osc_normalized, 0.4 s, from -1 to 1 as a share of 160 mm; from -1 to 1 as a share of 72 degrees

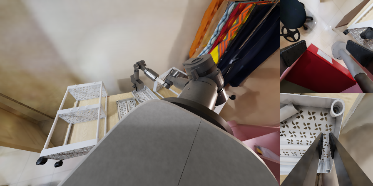R 488 -597 40, -1 0 -100, 97 -25 -1, 12. L 489 419 280, 5 -1 -100, 1 -100 1, 94. Base. Head -53 52. Camera 36 -49 843, 39 -51 -77, -80 -60 0

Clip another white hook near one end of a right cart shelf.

[-0.004, 0.000, -0.090, 0.000, 0.001, -0.006, 0.75, 0.000, 0.000, 0.000, 0.000, 0.000, 0.000, -0.99, 0.000, 0.000, 0.000, 0.000, 0.000]
